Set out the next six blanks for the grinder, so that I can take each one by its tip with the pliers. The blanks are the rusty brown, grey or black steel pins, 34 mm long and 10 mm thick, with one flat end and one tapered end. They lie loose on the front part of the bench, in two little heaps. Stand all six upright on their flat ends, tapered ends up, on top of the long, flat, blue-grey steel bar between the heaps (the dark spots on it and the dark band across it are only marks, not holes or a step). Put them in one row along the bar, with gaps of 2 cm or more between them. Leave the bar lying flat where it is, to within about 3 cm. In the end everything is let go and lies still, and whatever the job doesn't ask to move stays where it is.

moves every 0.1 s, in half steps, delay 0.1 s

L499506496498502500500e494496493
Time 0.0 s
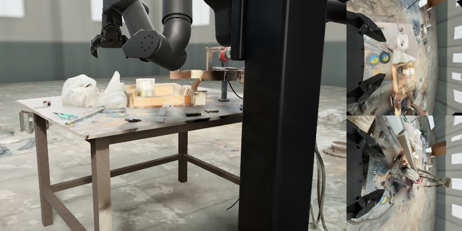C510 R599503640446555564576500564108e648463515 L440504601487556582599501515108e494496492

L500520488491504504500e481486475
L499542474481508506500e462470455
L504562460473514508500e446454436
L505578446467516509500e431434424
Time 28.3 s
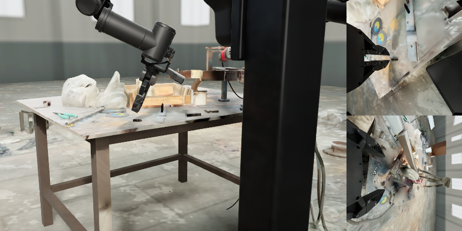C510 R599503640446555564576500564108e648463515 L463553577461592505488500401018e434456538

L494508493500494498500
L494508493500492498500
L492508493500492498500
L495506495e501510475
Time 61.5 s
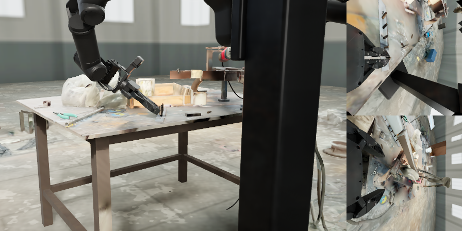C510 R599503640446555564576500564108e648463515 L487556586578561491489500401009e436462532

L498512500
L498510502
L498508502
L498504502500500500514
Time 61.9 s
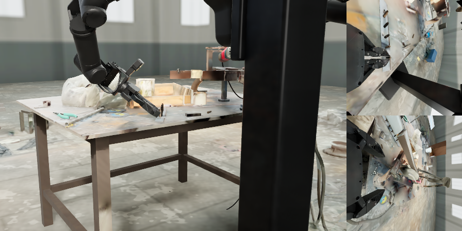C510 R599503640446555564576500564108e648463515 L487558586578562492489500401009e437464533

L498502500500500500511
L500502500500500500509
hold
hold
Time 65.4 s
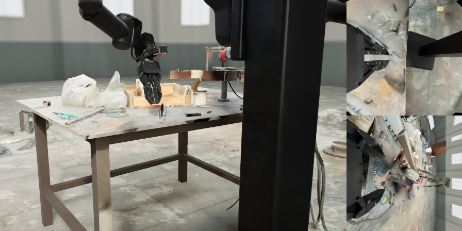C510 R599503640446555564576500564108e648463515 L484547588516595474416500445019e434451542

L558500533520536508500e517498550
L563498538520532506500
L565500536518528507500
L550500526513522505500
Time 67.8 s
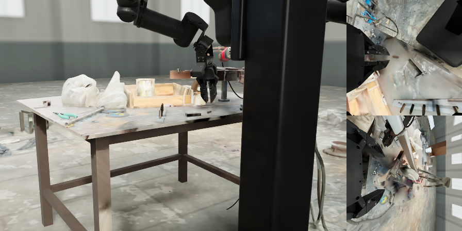C510 R599503640446555564576500564108e648463515 L540550622514594532409500541019e460455578

L504514501505510497500
L504514499505510497500
L504514497504510497500
L505514497504510497500
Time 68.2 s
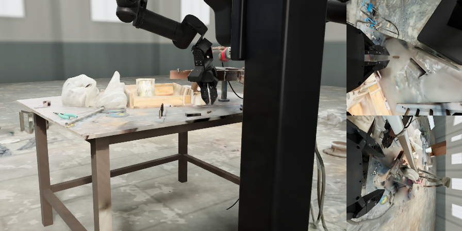C510 R599503640446555564576500564108e648463515 L542552623519592535412500548019e459455578

L504514499506510499500
L502510498504506499500
L503504495
L504502497
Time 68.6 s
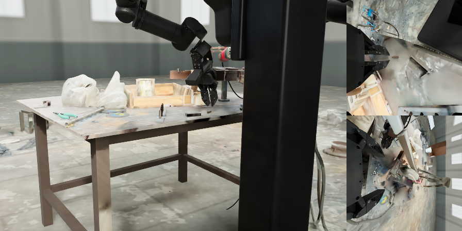C510 R599503640446555564576500564108e648463515 L542554624522591537415499552019e459456577

L504502497
L502502498
L502502498
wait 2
L496506491
L492512483
L492518483
L494520489
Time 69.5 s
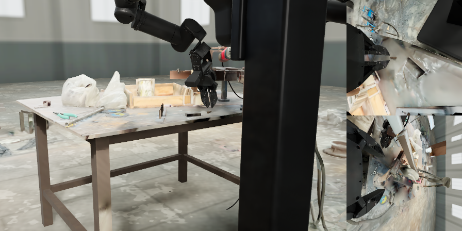C510 R599503640446555564576500564108e648463515 L541556622522590537415499553019e458457576

L497522495
L496522499
L498516502
L500512502
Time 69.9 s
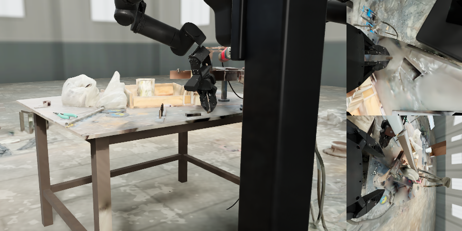C510 R599503640446555564576500564108e648463515 L541560620522590536415500553019e458459575

L498506502498500500482
L498504500498500500482
L498500502500500500489
L496500503500500500492
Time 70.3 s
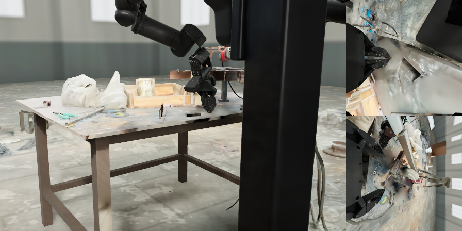C510 R599503640446555564576500564108e648463515 L541561620522591536415500553009e459459575

L496500503500500500492
L496500503500500502492
L496484503
L496470503
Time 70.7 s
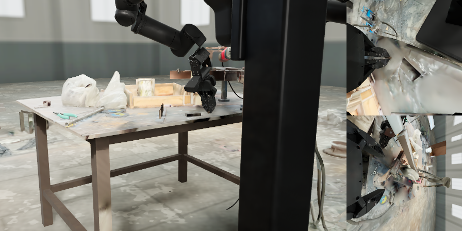C510 R599503640446555564576500564108e648463515 L541561620522591536415500553009e459459576

L503474504
L503488504
L502496500
L502496500
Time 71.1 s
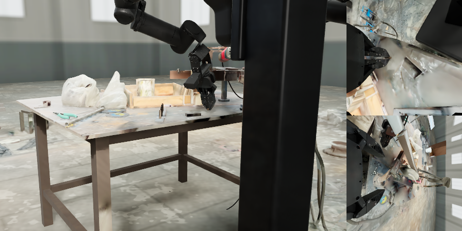C510 R599503640446555564576500564108e648463515 L541557620522591536415500553009e458457576

hold
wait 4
L496494499500484498492
L491488496500468498492
L486490482500462498492
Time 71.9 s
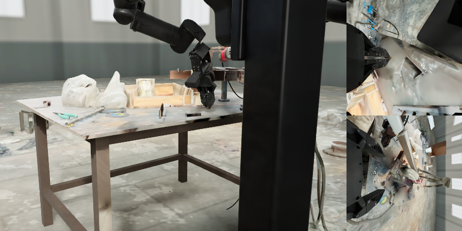C510 R599503640446555564576500564108e648463515 L539556621519591538411499546009e457458574

L480492473500462498492
L466498464498462498492
L459500460498462498492
L452504457498460498492
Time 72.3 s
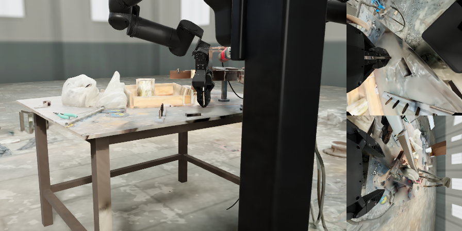C510 R599503640446555564576500564108e648463515 L531554616505591542401499515009e452464565

L452504455499460496492
L450504455500462498492e473512450
L449504453498462498492e478510454
L449504453498462498492
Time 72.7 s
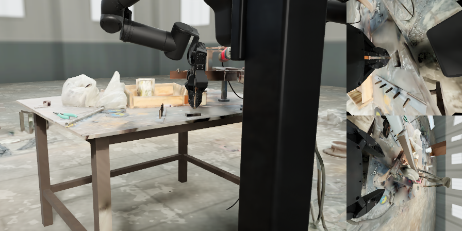C510 R599503640446555564576500564108e648463515 L521554609495590542401500489009e448467556

L447506452498460498492
L452508455500460498492
L453508459500462498492
L462512463498462498492
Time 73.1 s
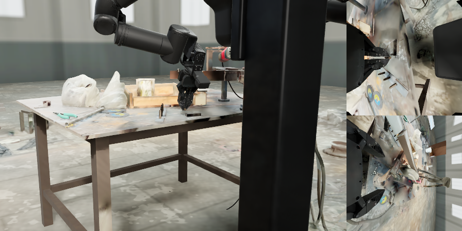C510 R599503640446555564576500564108e648463515 L509554601483591539408500460009e445470546

L469512470500460500492
L483514479500462500492
L491516486498464498492e524526505
L499518494500480498492e517516511
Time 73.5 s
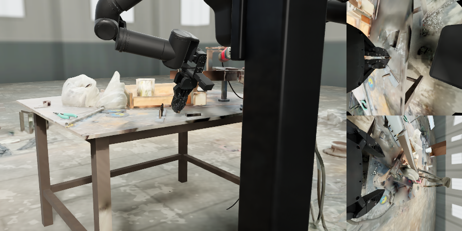C510 R599503640446555564576500564108e648463515 L503556596473591532423500436009e446474541

L501524496
L501520496
L503516495
L504512497
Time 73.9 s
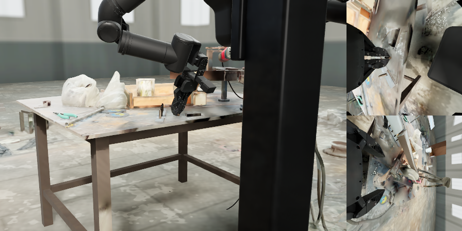C510 R599503640446555564576500564108e648463515 L503559596471591531427500432009e448476542

L502510498
L502506498500500500514
L503506495500500500511
L504504497500500500509
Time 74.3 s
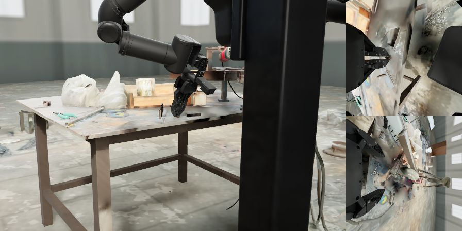C510 R599503640446555564576500564108e648463515 L503560596471591531427500432013e448476542

L504504497
L502504498
L501502496
L500502498
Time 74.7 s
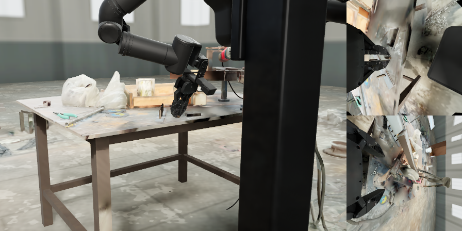C510 R599503640446555564576500564108e648463515 L503561596471591531427500432019e448477542

L500484500
L500468500
L501474504
L499488506
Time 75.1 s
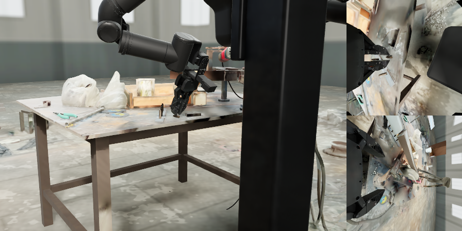C510 R599503640446555564576500564108e648463515 L503558595471591530427500432019e448476542

L499496504
L499496504
L499496504
L499496504
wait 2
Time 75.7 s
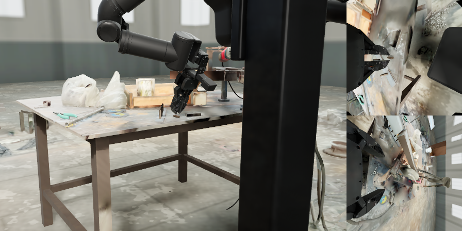C510 R599503640446555564576500564108e648463515 L503557595471591531427500432019e447475542

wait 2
L500496500490500490500
L498490500480500482500
L493482514479498478500
L493484516477498476500
L488488519477500476500
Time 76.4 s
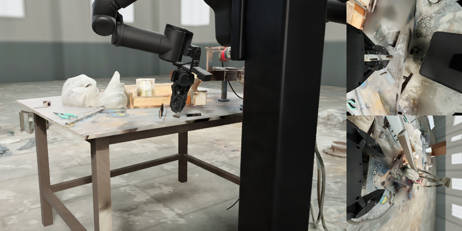C510 R599503640446555564576500564108e648463515 L504556594485598515427499432019e443469542

L483494524476500474500
L479496525474498475500
L479496525475496477500
L481498524475498477500
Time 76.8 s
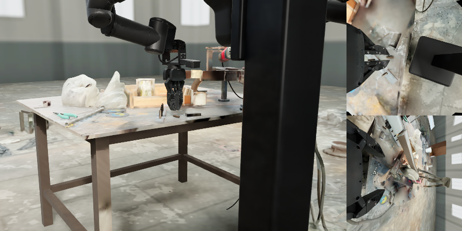C510 R599503640446555564576500564108e648463515 L502555596505600495426500432019e439462545

L484500522474498475500e506482538
L486500519485498487500e504486528
L485502515488498490500
L495504503482500483500
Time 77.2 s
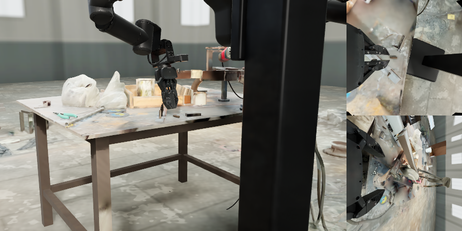C510 R599503640446555564576500564108e648463515 L500554599521595478426500432019e440459551

L488504511483498485500
L490502512478498482500
L492502512475498477500
L488504513475498479500
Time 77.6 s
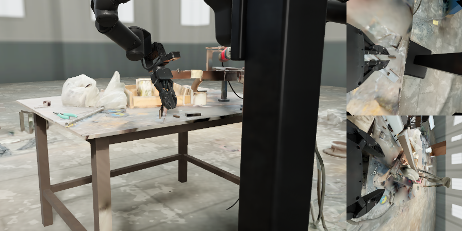C510 R599503640446555564576500564108e648463515 L499554600532588465426500433019e444461557

L493506506476498481500
L498508500487498488500
L498510498
L500504498
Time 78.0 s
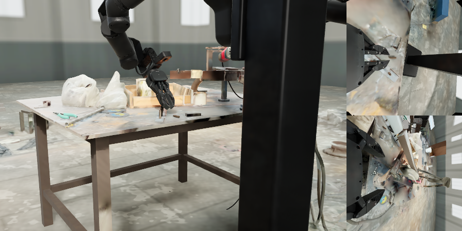C510 R599503640446555564576500564108e648463515 L498554601542579455426501432019e452465564

hold
L502502498
L502504498
hold
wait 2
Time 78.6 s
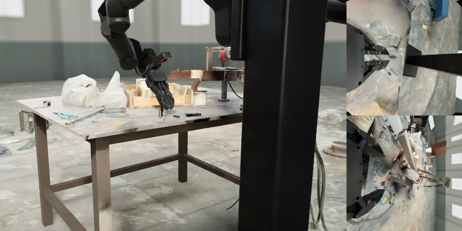C510 R599503640446555564576500564108e648463515 L498554601542579455427501432019e452465564

hold
L509502492
L517504484498502500500
L521506475
L523508473
L519514474
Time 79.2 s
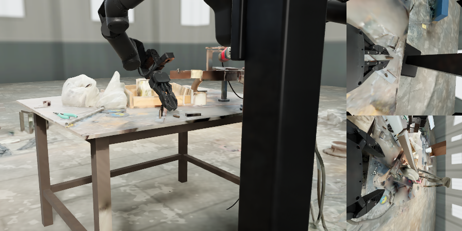C510 R599503640446555564576500564108e648463515 L502555597542578454426500432019e451466562

L518518478
L509512486
L503512493
L498516498
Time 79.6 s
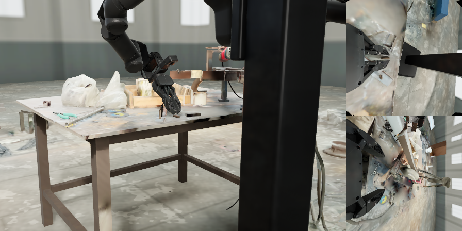C510 R599503640446555564576500564108e648463515 L504558595542578454426500432019e451467561

L500516498
L500512498
L500506498500500502482
L498502500500500502482
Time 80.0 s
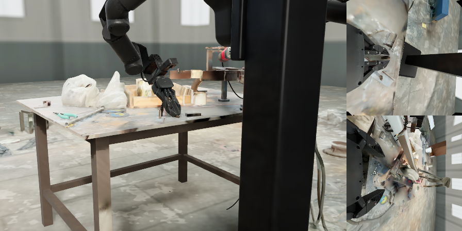C510 R599503640446555564576500564108e648463515 L504560594542579454426500432012e452468561

L498500500500500500489
L498500500500500500492
L498500500500500500492
L500500500500500500492
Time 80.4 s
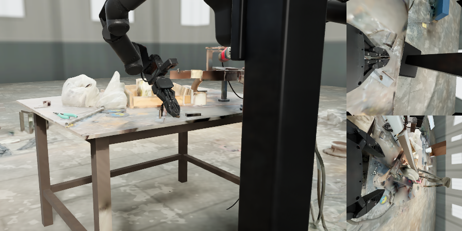C510 R599503640446555564576500564108e648463515 L504560594542578454426500433009e451468561

L500484500
L500470500
L498476502
L499490504
L501496504
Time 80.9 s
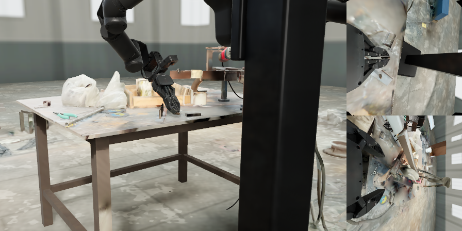C510 R599503640446555564576500564108e648463515 L504557594541578454426499433009e450466560

L501496504
L498496502
L499496504
L500496502
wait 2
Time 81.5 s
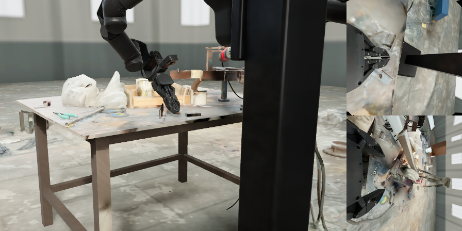C510 R599503640446555564576500564108e648463515 L504557594542578454426500433009e449466560

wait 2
L498482500512504510492
L496464499523506522492
L497458495529508522492
L498466488531508522492
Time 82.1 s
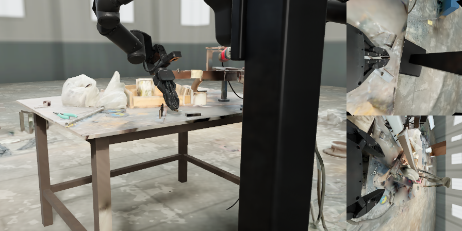C510 R599503640446555564576500564108e648463515 L503552594530589464424499434009e443461554

L492480483529508522492
L491490477529510522492
L490496471529508522492
L489498468529508521492
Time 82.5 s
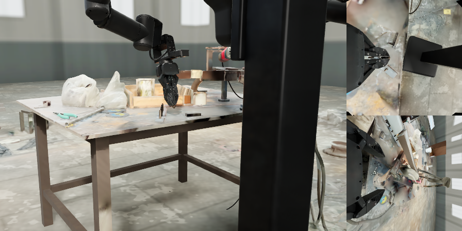C510 R599503640446555564576500564108e648463515 L499549592513598482422499438009e437456545

L490502461529508521492
L489502459529508521492
L491502457529508521492
L489504459529508521492e495504456
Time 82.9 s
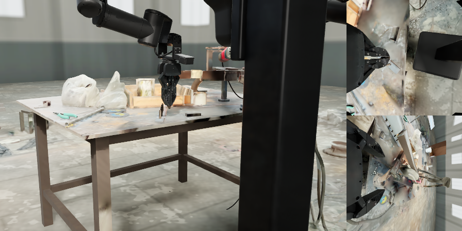C510 R599503640446555564576500564108e648463515 L495549588495600507419500442009e433455535

L491506455526508519492e497506458
L489506455526508519492
L491506455526506519492
L490508453526506519492
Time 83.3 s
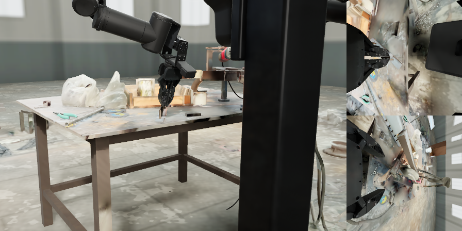C510 R599503640446555564576500564108e648463515 L490548583478591534416500446009e433458525

L493514457528506517492
L491520457526506517492
L492528461526506519492
L495532468528506519492
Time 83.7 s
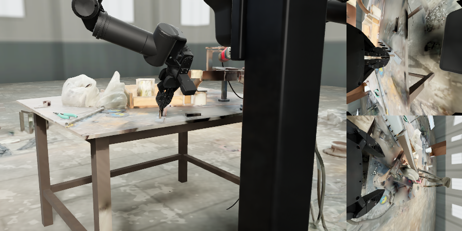C510 R599503640446555564576500564108e648463515 L488548579470579554414501450009e436463518

L499536476526508517492
L500536480526508517492
L501532485514504509492
L503532487
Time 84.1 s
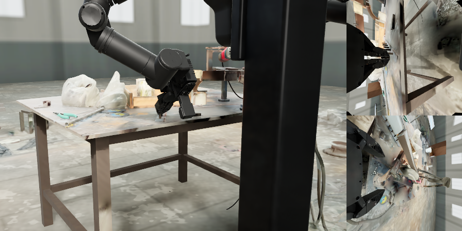C510 R599503640446555564576500564108e648463515 L487555575463562570411500454009e441471516

L504518497
L504514497
L504510499
L504508499
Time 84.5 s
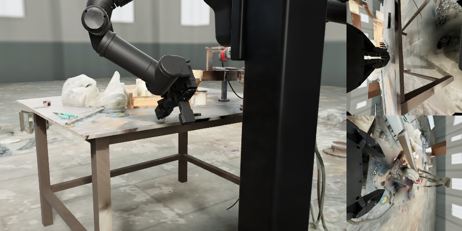C510 R599503640446555564576500564108e648463515 L487557575463562570411500454009e443473516

L504506499500502500514
L504504497500502500511e502502489
L504502497500500500509e502502489
L501502496
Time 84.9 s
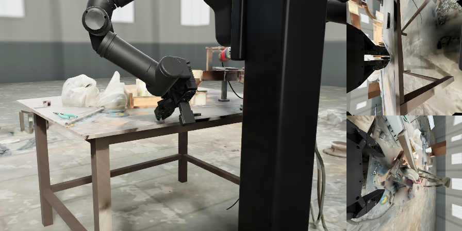C510 R599503640446555564576500564108e648463515 L487558575464562570411500454017e443474516

L504500497
hold
hold
L509468484
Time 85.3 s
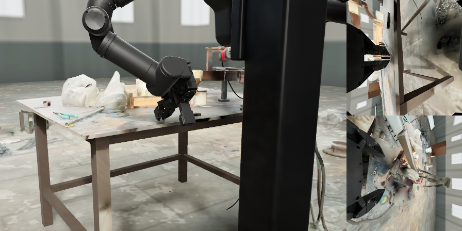C510 R599503640446555564576500564108e648463515 L487558575463562570411500454018e443474515

L515436472
L512456479
L503486495
hold
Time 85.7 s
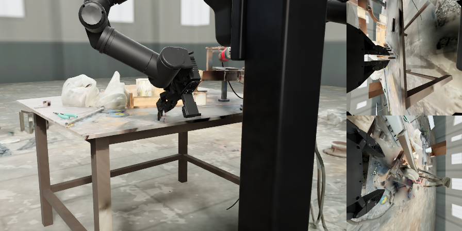C510 R599503640446555564576500564108e648463515 L489550571464562570411500454018e441471512

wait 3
L485480495
L469464490
L460454486500500500540
L460450486500500500540
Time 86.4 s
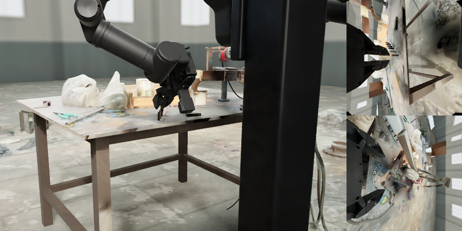C510 R599503640446555564576500564108e648463515 L485545570464562570411500454023e439465509

L463454487500500500540
L467460489500500500540
L478472490500500500540
L485482495500500500539
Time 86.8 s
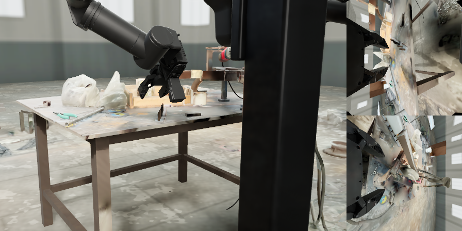C510 R599503640446555564576500564108e648463515 L478537567464562570411500454076e435453502

L494492499500500500525
L498498500500500500513
hold
hold
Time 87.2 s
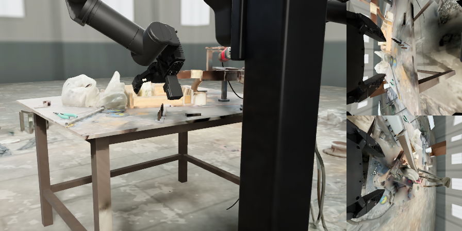C510 R599503640446555564576500564108e648463515 L477535567464562570411499454109e434450500

hold
hold
hold
hold
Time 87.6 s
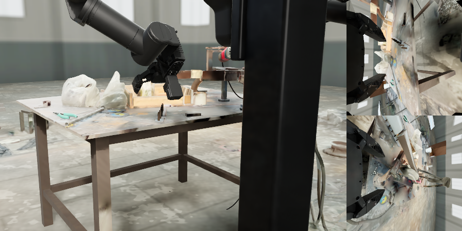C510 R599503640446555564576500564108e648463515 L477535567464562570411500454109e434450500

hold
hold
hold
hold
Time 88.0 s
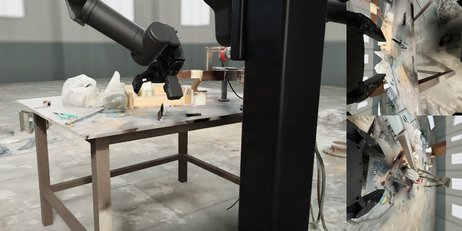C510 R599503640446555564576500564108e648463515 L477535567464562570411500454109e434450500

hold
hold
hold
hold
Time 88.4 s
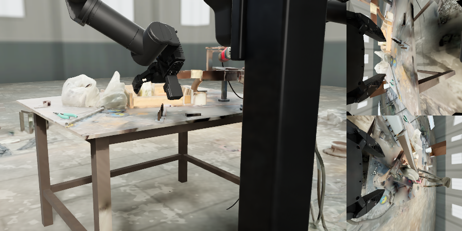C510 R599503640446555564576500564108e648463515 L477535567464562570411500454109e434450500

done
